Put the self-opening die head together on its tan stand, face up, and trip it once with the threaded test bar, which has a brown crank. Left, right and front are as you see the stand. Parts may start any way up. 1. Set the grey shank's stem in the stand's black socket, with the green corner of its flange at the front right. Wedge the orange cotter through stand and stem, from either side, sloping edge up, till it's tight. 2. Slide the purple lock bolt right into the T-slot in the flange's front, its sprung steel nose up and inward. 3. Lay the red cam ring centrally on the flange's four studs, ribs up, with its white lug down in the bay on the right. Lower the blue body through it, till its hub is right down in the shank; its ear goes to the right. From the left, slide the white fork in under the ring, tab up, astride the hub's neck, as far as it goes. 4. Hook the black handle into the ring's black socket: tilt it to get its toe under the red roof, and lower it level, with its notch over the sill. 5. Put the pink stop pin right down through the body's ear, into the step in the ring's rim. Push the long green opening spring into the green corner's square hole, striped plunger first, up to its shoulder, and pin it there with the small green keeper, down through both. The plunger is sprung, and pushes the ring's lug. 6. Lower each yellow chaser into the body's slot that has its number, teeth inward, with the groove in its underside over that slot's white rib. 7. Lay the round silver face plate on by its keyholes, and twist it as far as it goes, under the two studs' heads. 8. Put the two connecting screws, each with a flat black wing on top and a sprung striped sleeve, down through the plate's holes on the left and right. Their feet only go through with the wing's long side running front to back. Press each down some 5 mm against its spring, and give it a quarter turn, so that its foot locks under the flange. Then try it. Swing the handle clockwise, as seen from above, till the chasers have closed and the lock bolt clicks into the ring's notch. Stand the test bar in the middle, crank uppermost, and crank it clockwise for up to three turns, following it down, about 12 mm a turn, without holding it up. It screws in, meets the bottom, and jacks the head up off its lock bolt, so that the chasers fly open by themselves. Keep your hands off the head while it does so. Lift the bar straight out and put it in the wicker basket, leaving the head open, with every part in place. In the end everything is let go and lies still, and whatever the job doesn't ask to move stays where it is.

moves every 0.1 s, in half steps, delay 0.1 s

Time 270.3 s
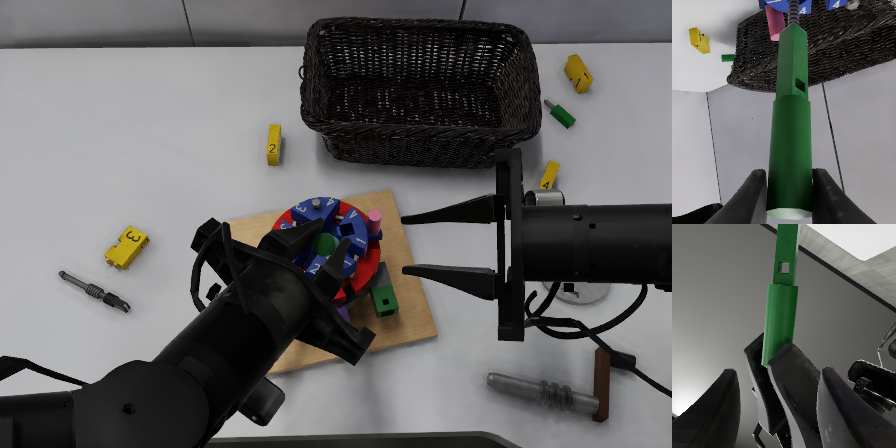C561 R514611308405526514503555417035 L501613310542547578420479556017

R500494503 L517472491520512513490
R500494503 L514472491519512512490
R500494503 L514472491519512509490
R501494501 L511472494516510506490
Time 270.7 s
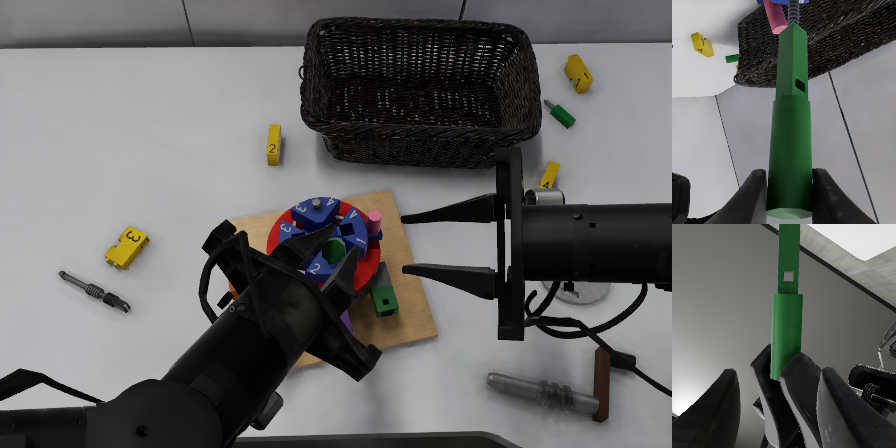C561 R514611308405526514503555417035 L503612308542545579426468558017

R501496501 L510474498511506502490
R501496501 L506476500508504500490
R501496501 L504478501507504498490
R501496501 L506478500507504498490
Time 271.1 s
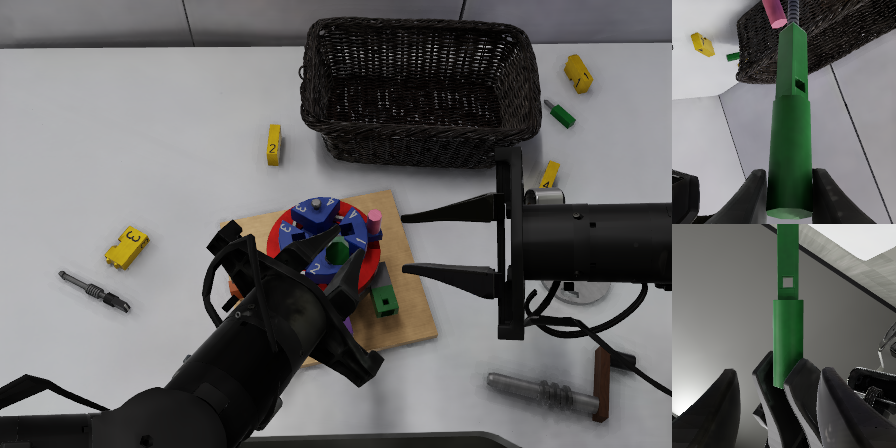C561 R514611308405526514503555417035 L503611308542544579427465558017

R501496501 L506478500507504495490
R500496500 L506478500507504495490
L506478500506504497490
L504478501506504497490
L506480500506504497490
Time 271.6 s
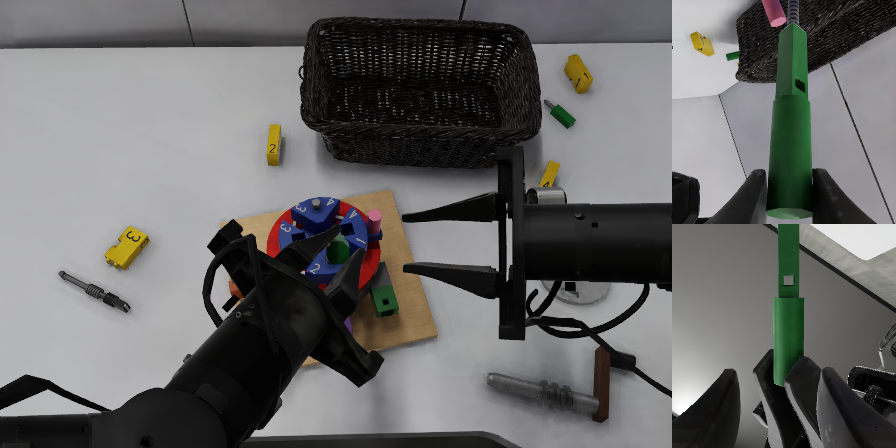C561 R514611309405526515503556417035 L503611308542544579427465558017

L506480500506504497490
L506480500506504497490
L506480500506504497490
L506480500506504497490
L506478500506504497490
L504480498506504497490
L503484500
L501486499
L501488499
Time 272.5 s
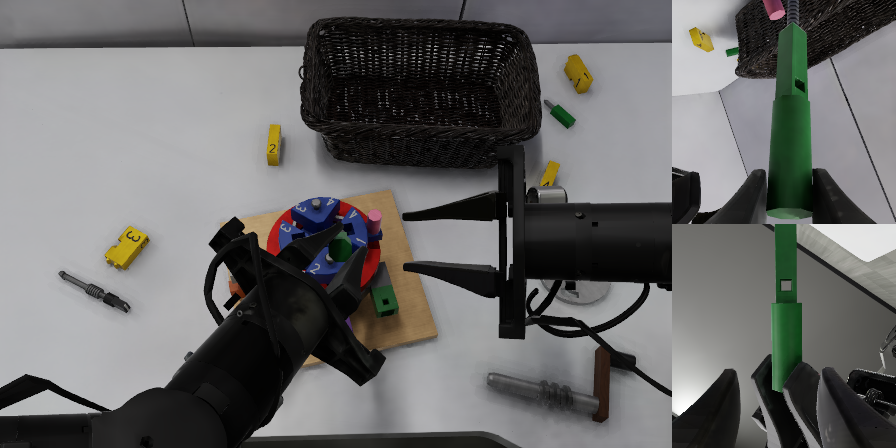C561 R514611309405526515503556417035 L503610308543543580427464558017

L501488499
L501488499
L501488499
L501488499
L501488499
L501490499
L501492499
L501496499
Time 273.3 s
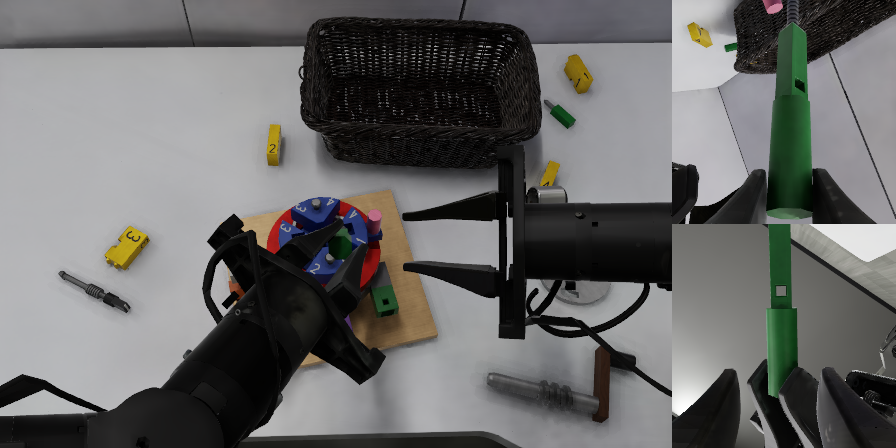C561 R514611309405526515503556417035 L503609308544541580427464558017

hold
hold
hold
hold
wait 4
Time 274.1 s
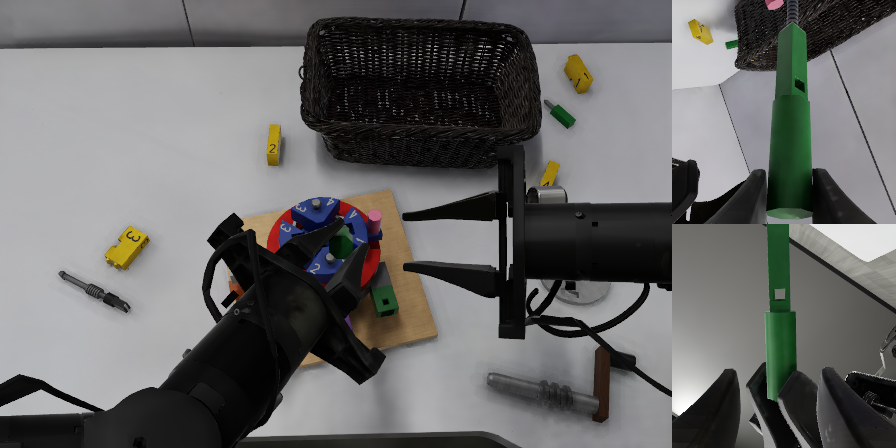C561 R514611309405526515502556417035 L504609308544541580428464559017

hold
R480506504
R465512506
R468512506503498500500
R469516507
R471516509
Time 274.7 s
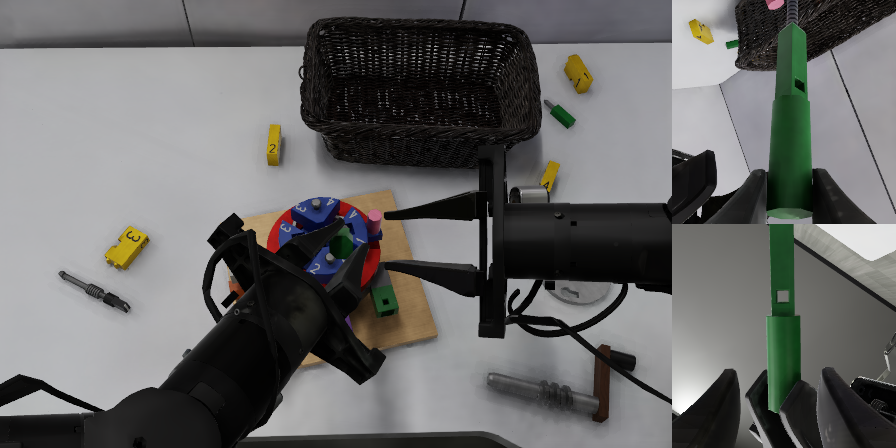C561 R510611309404525515502557418035 L504609308544541580428464559017

R471516506
R478514507
R482514505
R482512505
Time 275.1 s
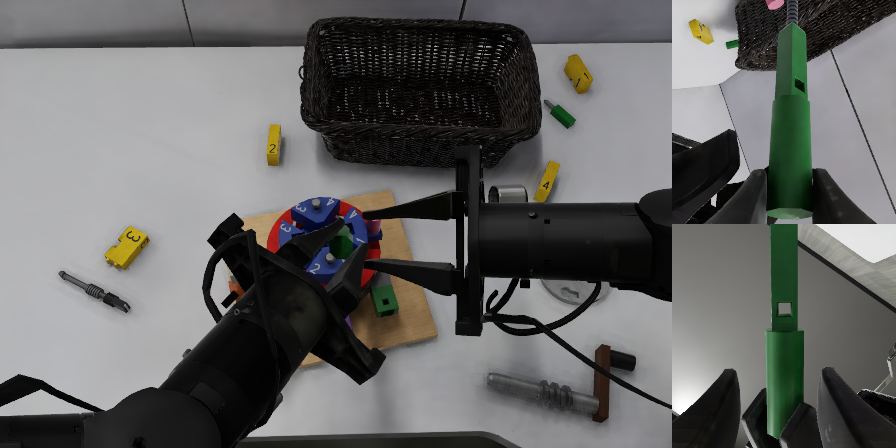C561 R506612310404525515502557418035 L504609308544541580428464559017

R482512502
R482512502
R480514504
R486512504
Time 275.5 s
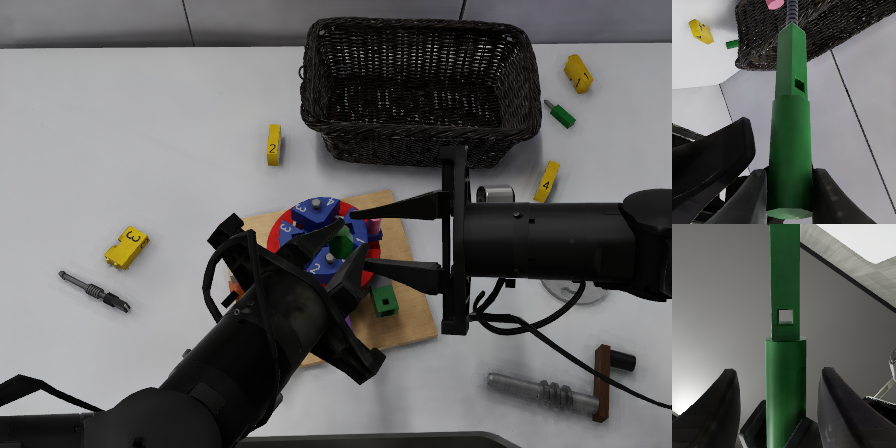C561 R503613310404525515502557418035 L504609308544541580428464559017

R492510503
R496510502
R497510500
R497510500
R497510500
R497510500
R497510500
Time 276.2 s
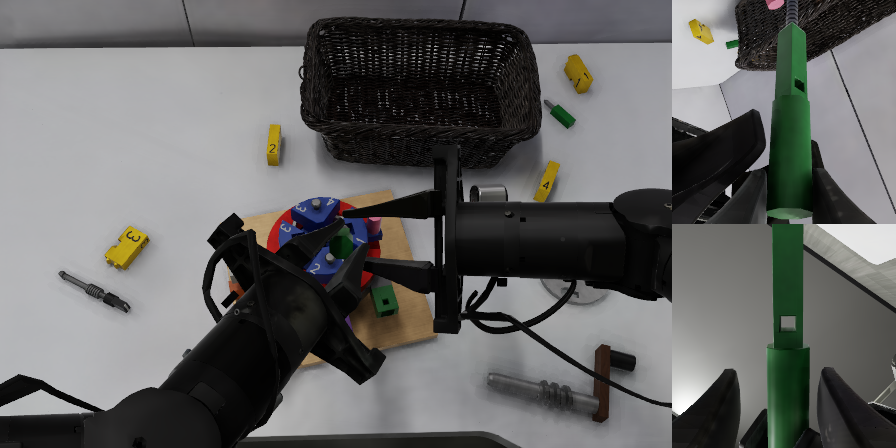C561 R503613311405525515502557418035 L504609308544541580428464559017

R497508500
R499504499
hold
hold
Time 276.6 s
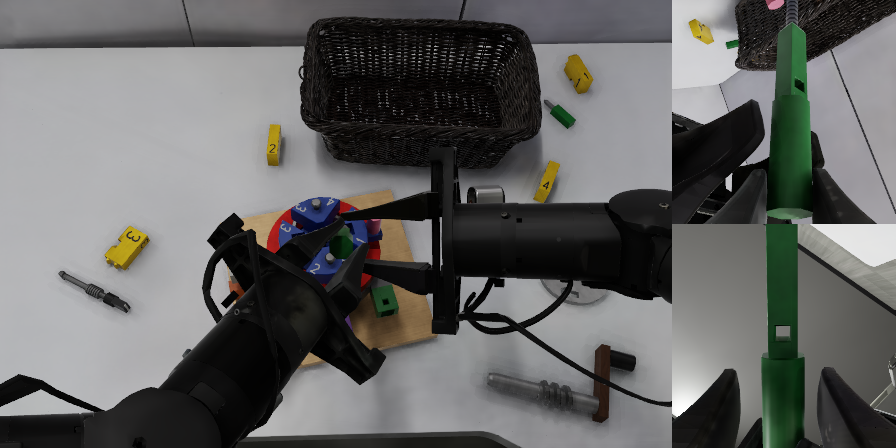C561 R502614311405526515503557418035 L504609308544541580428464559017

hold
R501504501499500501500
R504506501
R504506501
R503504497
R503504494
R503504494
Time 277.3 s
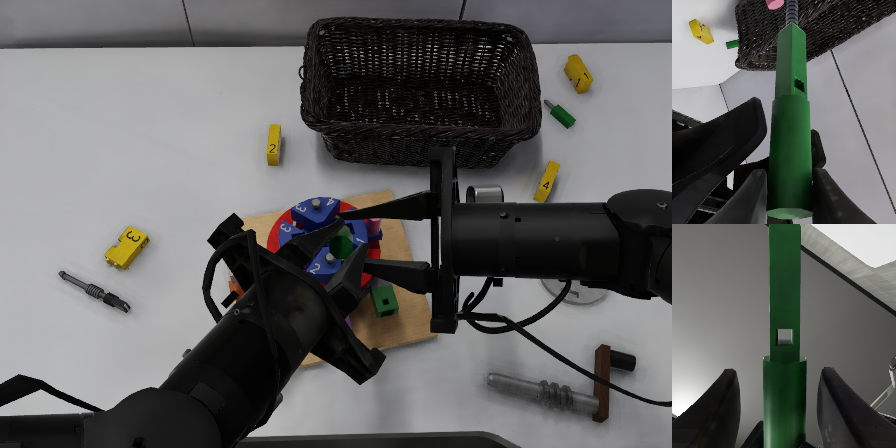C561 R502614311405526515502558418035 L504609308544541580428464559017

R503504494
R504504496
R503506494
R501504496
R501504496
R501504496
R501504496
R501504496
R501504496
R503502497
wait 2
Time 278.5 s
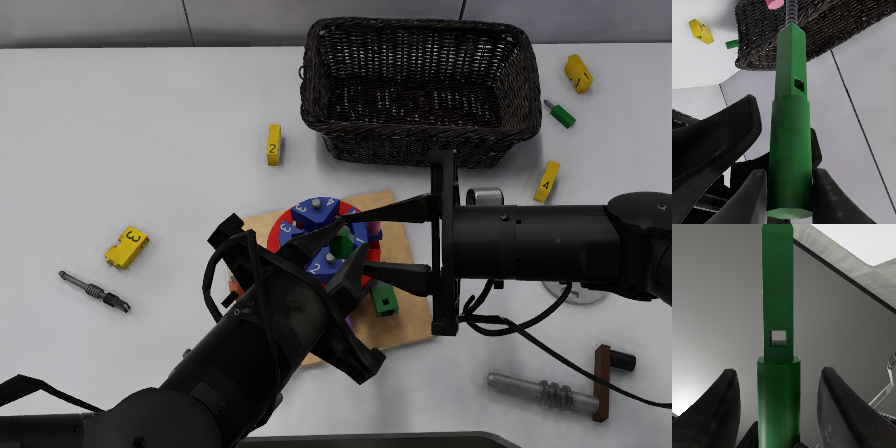C561 R502615311404525515503557418035 L504609308544541580428464559017

hold
hold
R500502500497500500465
R500502500497500500465
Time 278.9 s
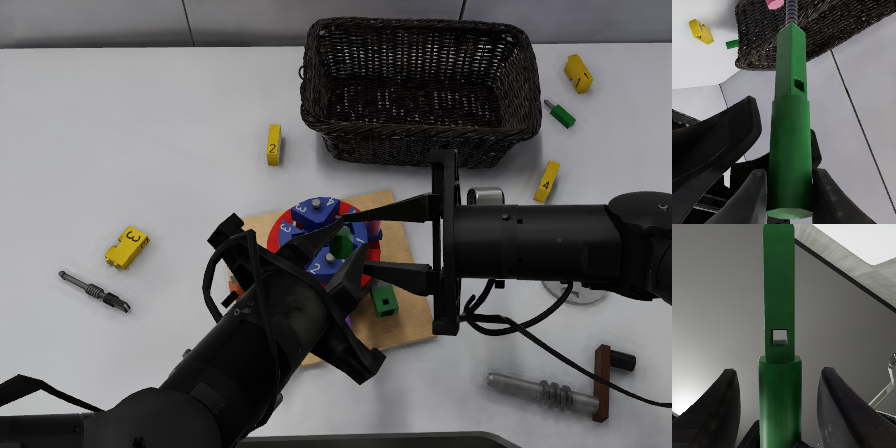C561 R502615311404525514503557418020 L504609308544541580428464559017

R499502499497500500480
R500500500497500500483
R500500500499500501483
R500502500499500501483
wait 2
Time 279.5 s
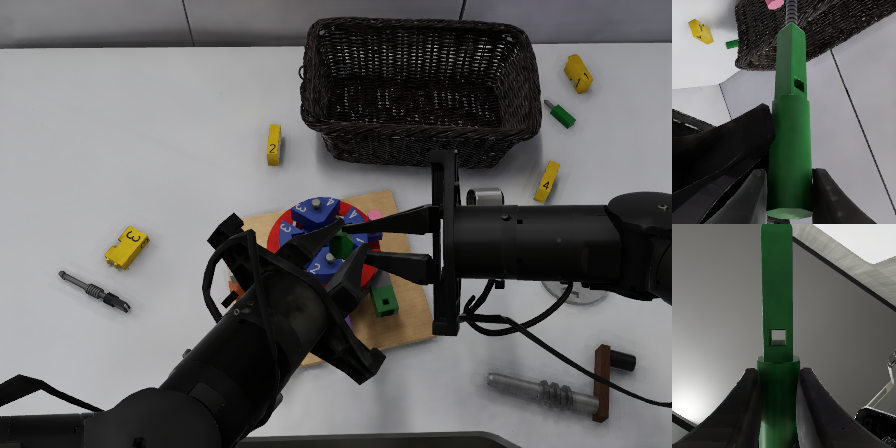C561 R502615311404525514503557418017 L504609308544541580428464559017

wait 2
L500500500500498500515
L500498500500498500515
L500498500500500500513
hold
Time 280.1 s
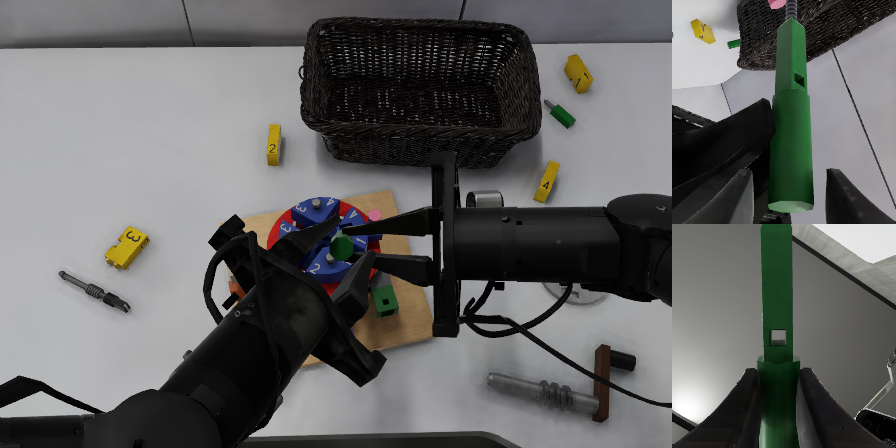C561 R503615311404525514503556417017 L504609308545541579428464559031

R500496500
R500496500
R500496500
R500496500
R500496500
R500496500 L494494492
L489490482499498499500
L481484470
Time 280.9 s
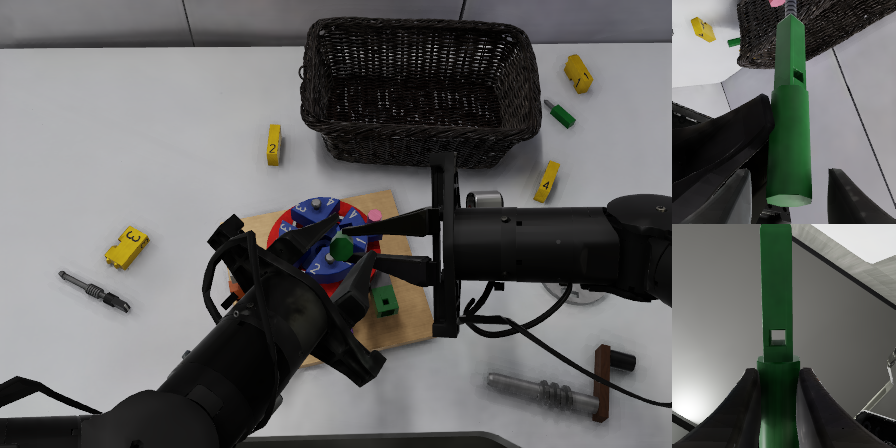C561 R503615311404525514503556417017 L504608307545541579428465559031

L477484463
L464468462498496496500
L454452467498494490500
L456456477498494490500
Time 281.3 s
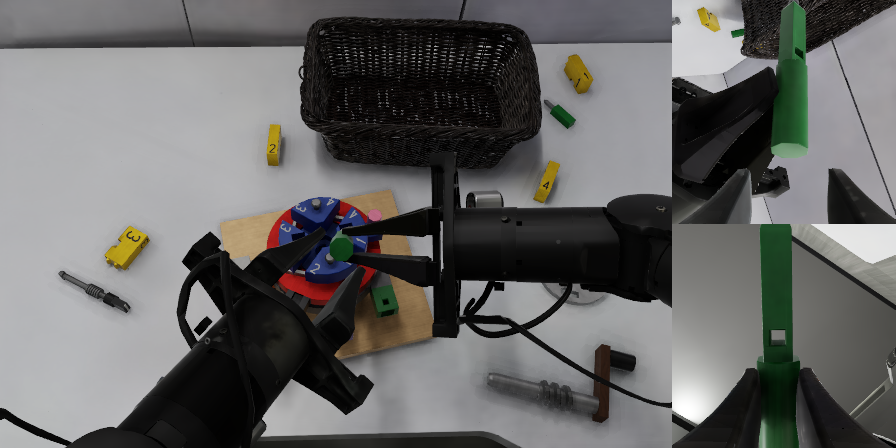C561 R503615311404525514503556417017 L499602301546539580426468559031

R495500488503494494490 L452452494493488481500
R489502476505488488490 L448450507489484471500
R485508460512480481490 L454468509478482464500
R482512451517474475490 L462490506471482463500
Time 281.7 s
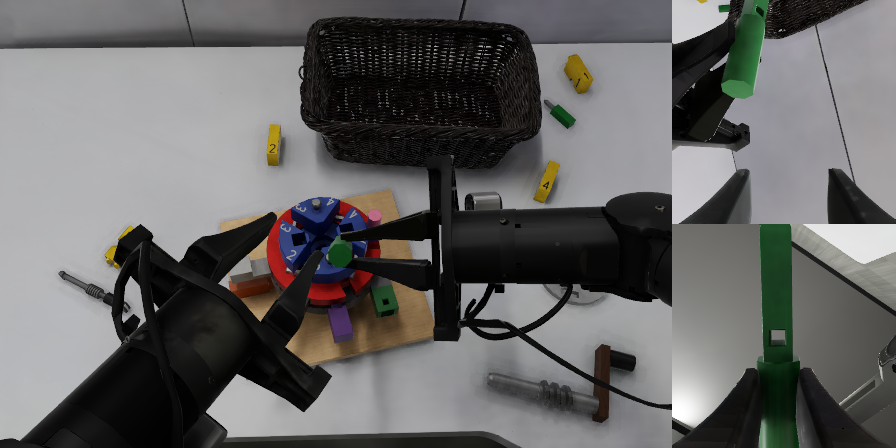C561 R501616306405530508511557419017 L491592301547536581418484555031

R486518450521470471490 L470514503466482466500
R490520451524470468490 L473524503463482469500
R495520455527472467490 L477532501463480469500
R498518460529474467490 L482534500462480468500
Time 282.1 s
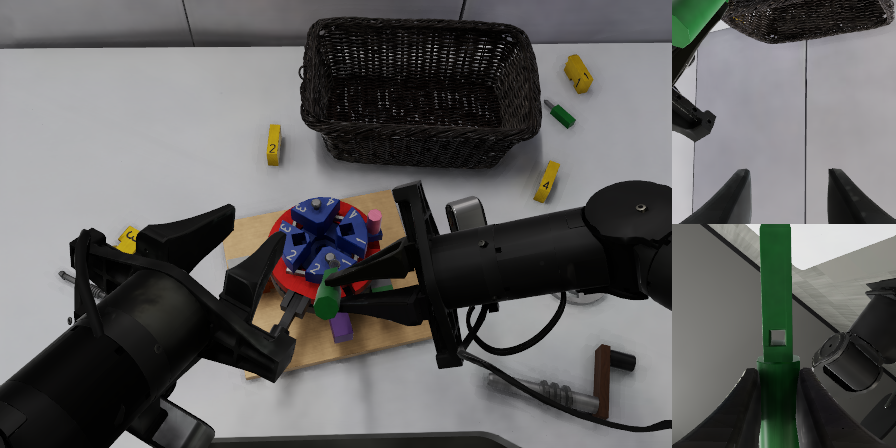C561 R500619297411545495535562430017 L486594302544543579411509545031

R503516470532476467490 L484538497462482468500
R504516477534478469490 L486538495460482469500
R508512485538480470490 L485540492462482471500
R508508491540480471490 L487540491462480471500
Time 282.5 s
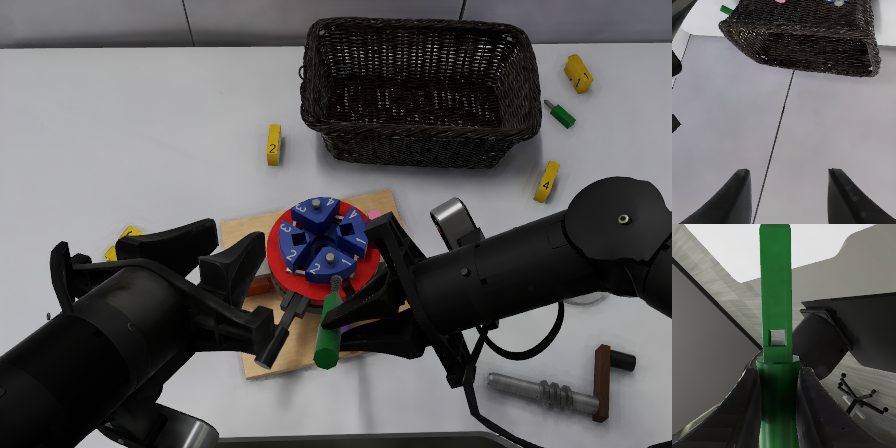C561 R500622292419558490553564444017 L483598302543549575410529533031

R508502500541482472490 L490538491463480469500
R509498505543484474490 L491538489462478468500
R509494511546486476490 L492536488462478468500
R508490515547486478490 L492536488462478468500
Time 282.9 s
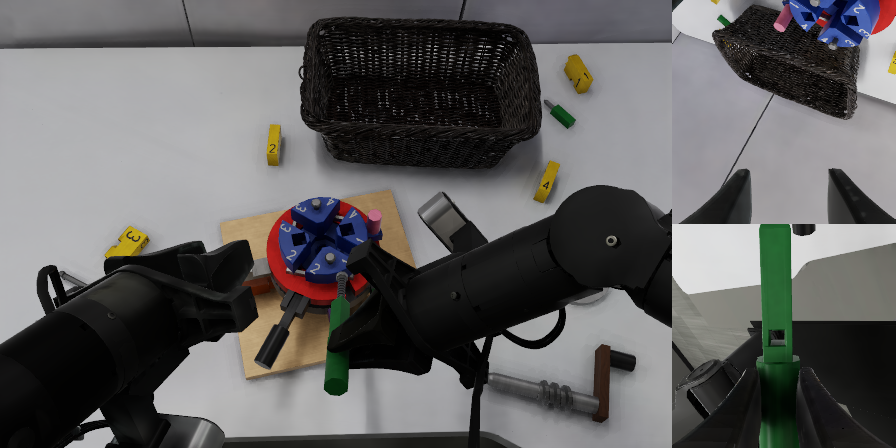C561 R502623290431572494569563464017 L481603301543556571414548514031

R508492518547486478490 L494534486463478469500
R507494519547488478490 L495534488463476469500
R506506514544486475490 L496532486464476468500
R508516510543486474490 L496530486463476466500
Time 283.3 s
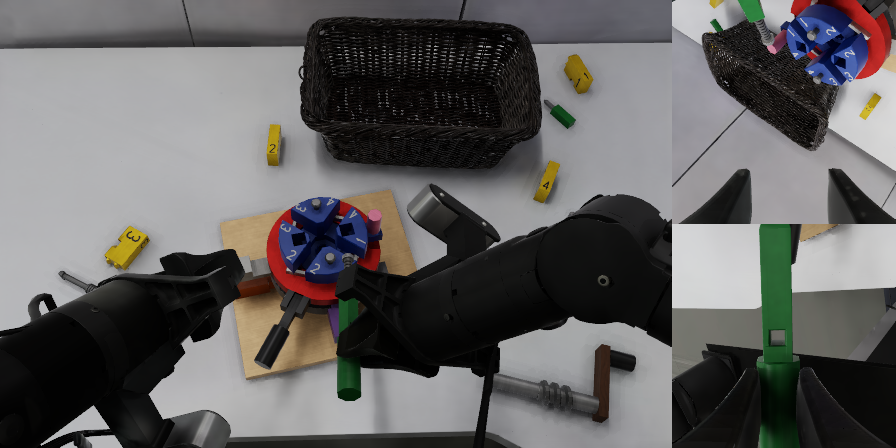C561 R505624290444583505582556487017 L479607300544562565424564490031

R511536499538484470490 L496528486463476466500
R512552492535484467490 L496528486464474468500
R519568485528486466490 L499524486467476471500
R522578479520486466490 L501522487469478472500
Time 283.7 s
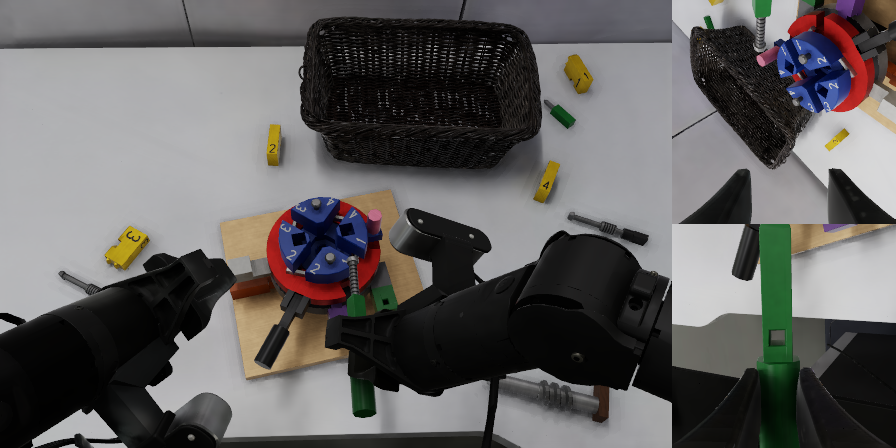C561 R508631288457589514590543502017 L478610298545565561436571471031

R520570481514488472490 L501518490473482476500
R522570479511488473490 L502518489475482477500
R526570477511488473490 L502516489475480477500
R527568479511488473490 L502516489475482477500
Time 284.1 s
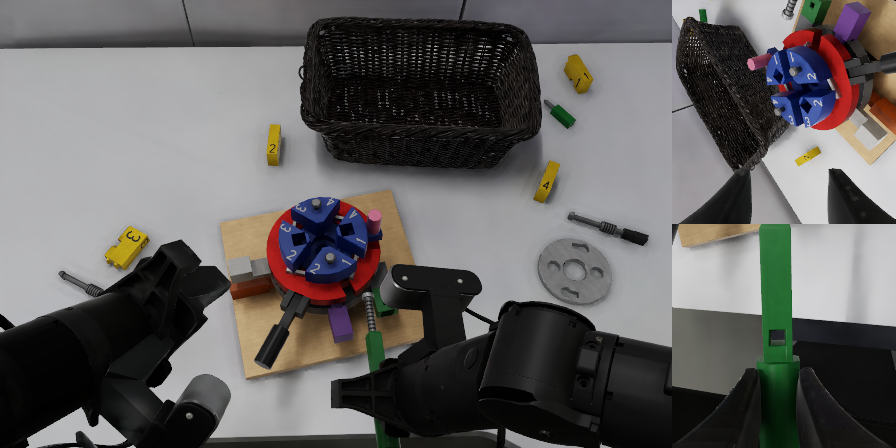C561 R513642283473595516596526509017 L477612297546567558448573456031

R533570478514486472490 L501516490473478473500
R537570477514484472490 L501518487472476472500
R526552486512486481490 L504514490476482479500
R521544495510486482490 L504512490475480477500
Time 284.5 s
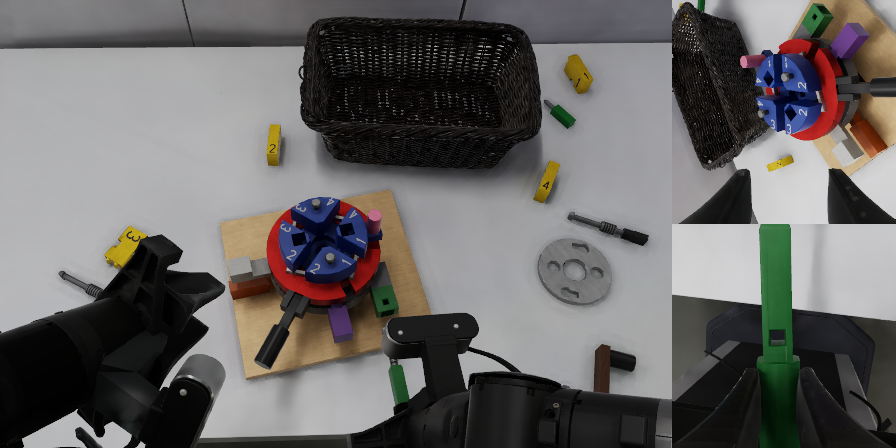C561 R520653279488597520598509517017 L477614296548569555464572441031

R517544499512486484490 L504512490473478473500
R513534501511488488490 L504510490478482477500
R505530512508492494490 L504510490476480476500
R498526523506492497490 L504510490475478474500
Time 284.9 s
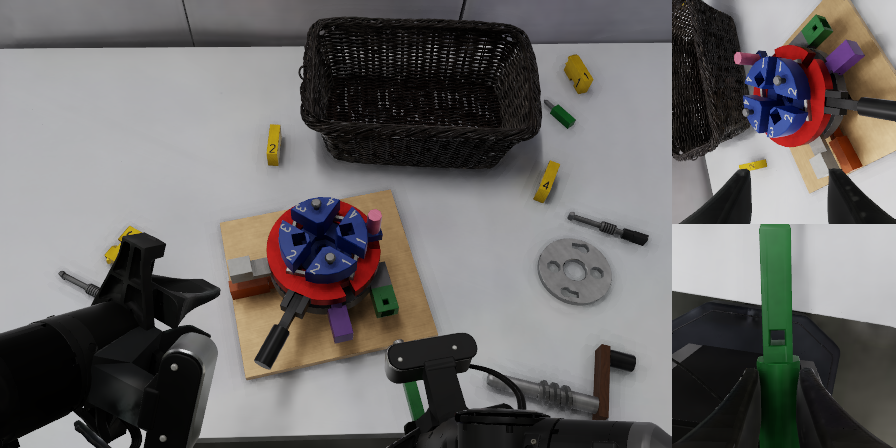C561 R523657278494597523598501521017 L476614295549569553477569432031

R495524520504492498490 L505510491479482478500
R494520522504494498490 L505510491478482477500
R493518523504494498490 L505508494479482478500
R493518523503494500490 L504508493478482477500
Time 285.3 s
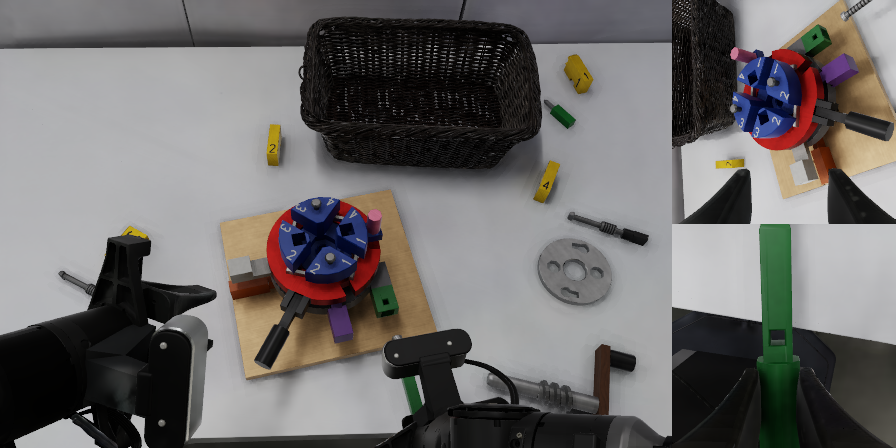C561 R523660281495597524598500521017 L476615295551569551492563423031

R492512517503494500490 L505506494484486482500
R491508510503494503490 L505506494481482480500
R492506506503494503490 L507506493475478474500
R492506506501494501490 L505506491469472469500
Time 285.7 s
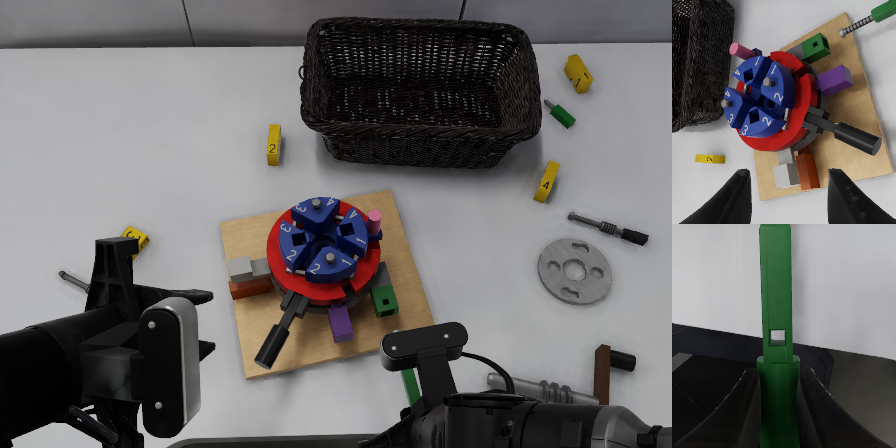C561 R523661283494597524598500521017 L476616294553569550505556417031

R495506506503494500490 L505506491467470468500
R495506506503494500490 L507504493469470466500
R493504505503494500490 L505504494469468466500
R493504505 L505502494467468465500
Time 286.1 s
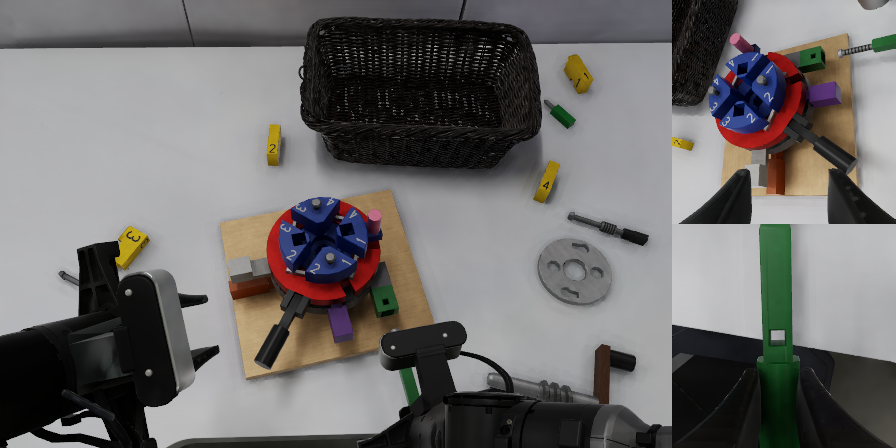C561 R523661283495597524598500522017 L476616293555568548527540412031

R493504505 L505502494467468465500
R493504505 L506500497467470465500
R493504505503494500490 L506500497467470465500
R494502503 L507498498469468466500
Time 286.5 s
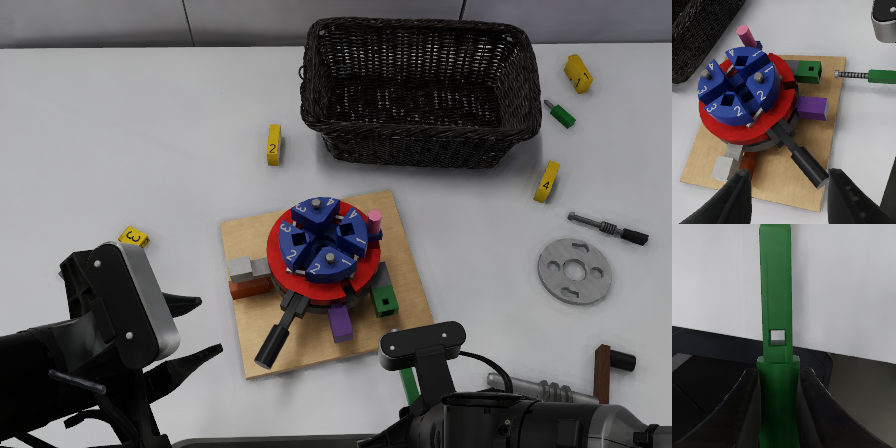C561 R523661283495597524597499523017 L476616293559566547549517414031

R496500502 L507498498469468466500
R494500500 L506496500470468465500
R494500500 L504496501470468465500
R496500502 L504494501468468463500
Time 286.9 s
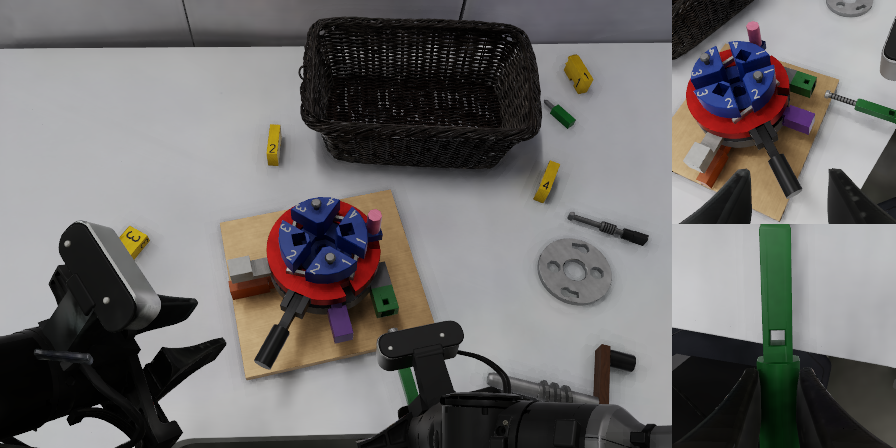C561 R523661283495597524597499523017 L476615293561564547563498422031

R496500502 L503494503468468463500
R496500502 L504496501477478474500
R494500500 L504500501488488484500
R494500500 L504502501494496492500
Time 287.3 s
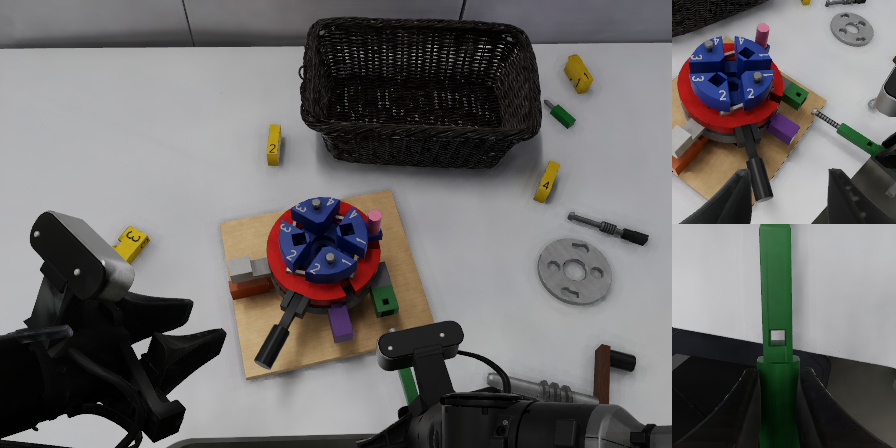C561 R523661283495597524597499523017 L476615293563561548571480432031

R496500502 L504502501497498494500
R496500502 L506500500
R496500502 L504500501
R494500500 L504500501
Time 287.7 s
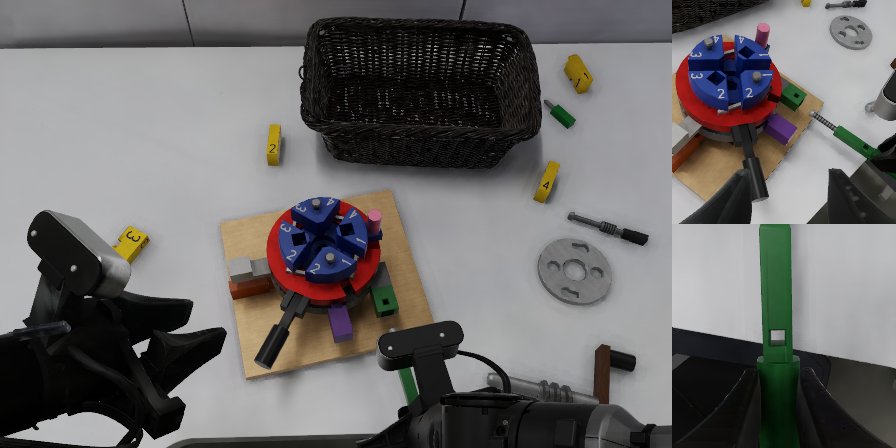C561 R522661283495597525597499524017 L476615293563561548571479433031

R494500500 L504502501
R496500502 L504502501
L504502501
L504500501
L504500501
L504500501
L504502501
L503498503489488488500
L502496504482480478500
L503496506474472469500
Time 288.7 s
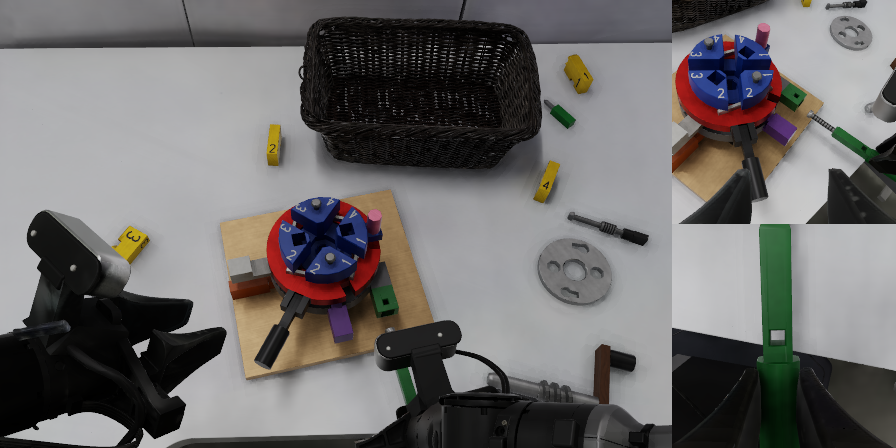C561 R522662283494597525597500524017 L476614293563561548573475436031

L502494507471470466500
L502494507470468465500
L500494508470468465500
L501496511470468465500
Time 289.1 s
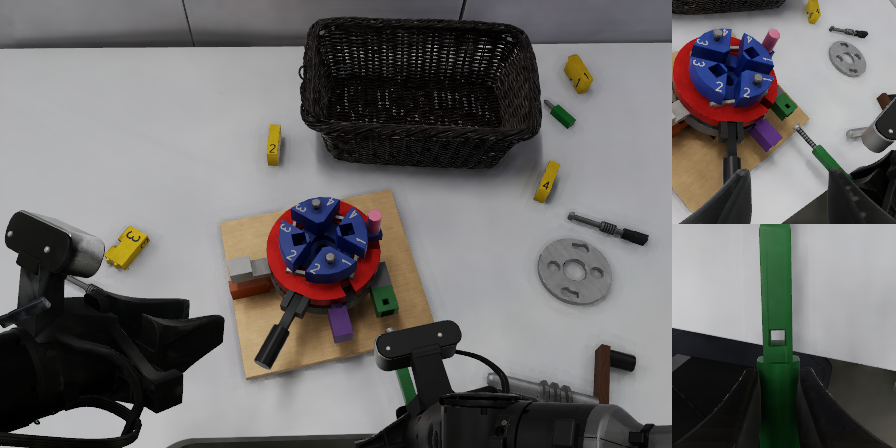C561 R522662283494597525597500524017 L476613294565557550576454454031

L501496511470468465500
L501498511470468465500
L499498513470468465500
L498502514469468466500
